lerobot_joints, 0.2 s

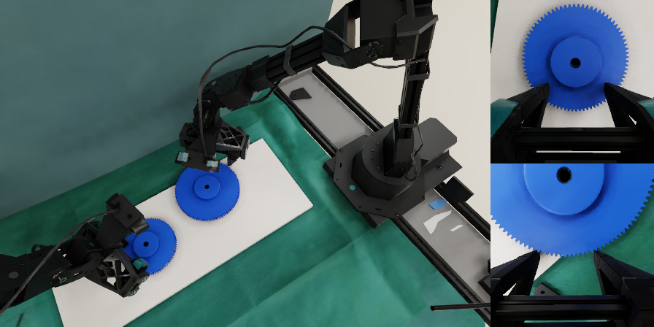R joints -42 18 21 10 51 -93, 233 -160 28, -9 9 -99, 70 71 0, 56. L joints 18 7 36 -2 24 2, 119 91 45, 11 -36 -93, -95 -30 0, 56. Camera -116 -33 699, 40 -24 -88, -52 -86 0
{"right_j1.pos": -41.6, "right_j2.pos": 18.0, "right_j3.pos": 21.0, "right_j4.pos": 10.1, "right_j5.pos": 50.7, "right_j6.pos": -93.2, "right_grip.pos": 100, "left_j1.pos": 18.0, "left_j2.pos": 7.3, "left_j3.pos": 35.7, "left_j4.pos": -1.7, "left_j5.pos": 24.3, "left_j6.pos": 1.9, "left_grip.pos": 100}

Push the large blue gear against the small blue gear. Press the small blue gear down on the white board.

{"right_j1.pos": -35.4, "right_j2.pos": 13.3, "right_j3.pos": 28.0, "right_j4.pos": 9.8, "right_j5.pos": 45.1, "right_j6.pos": -71.9, "right_grip.pos": 100, "left_j1.pos": 18.0, "left_j2.pos": 7.9, "left_j3.pos": 35.7, "left_j4.pos": -1.5, "left_j5.pos": 24.3, "left_j6.pos": 1.7, "left_grip.pos": 100}
